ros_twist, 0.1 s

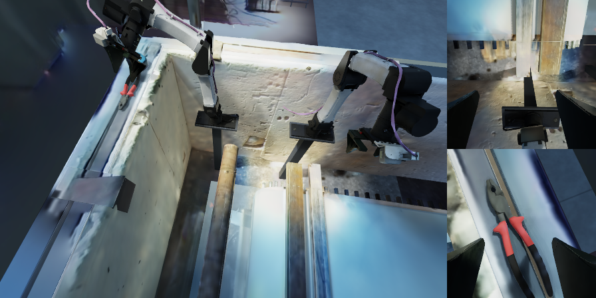R 100 -574 988, 75 -36 -55, -39 -92 8, 76. L 272 294 928, 46 1 -89, 1 -100 -1, 87. Camera 664 -124 1549, -48 -6 -88, -14 99 1

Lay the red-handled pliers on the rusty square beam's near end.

right_twist: {linear: {x: 0.034, y: -0.003, z: -0.052}, angular: {x: -0.15, y: 0.06, z: 0.33}}
right_gripper: {position: 0.075}
left_twist: {linear: {x: 0.000, y: 0.000, z: 0.000}, angular: {x: 0.00, y: 0.00, z: 0.00}}
left_gripper: {position: 0.087}
